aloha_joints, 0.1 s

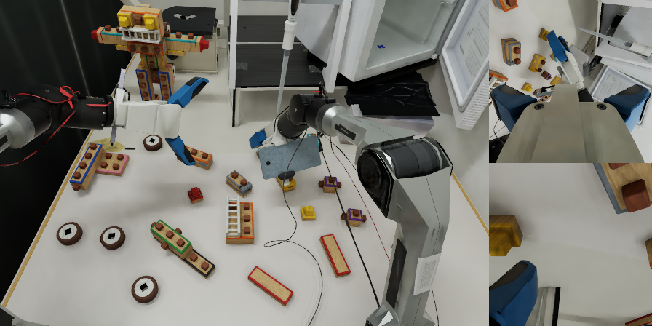R joints 15 113 -83 9 34 -51, 517 -118 48, 48 17 -86, -33 95 1, 43. L joints -4 97 -71 -67 56 118, 405 34 218, 39 -82 -43, 56 -16 81, 47. Camera -136 -16 705, 66 -5 -75, -3 -100 5
[-0.064, 1.687, -1.231, -1.161, 0.974, 2.052, 0.33, 0.261, 1.973, -1.451, 0.163, 0.601, -0.892, 0.30]

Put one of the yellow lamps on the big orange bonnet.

[-0.064, 1.687, -1.231, -1.161, 0.974, 2.052, 0.33, 0.262, 1.991, -1.438, 0.165, 0.587, -0.900, 0.29]
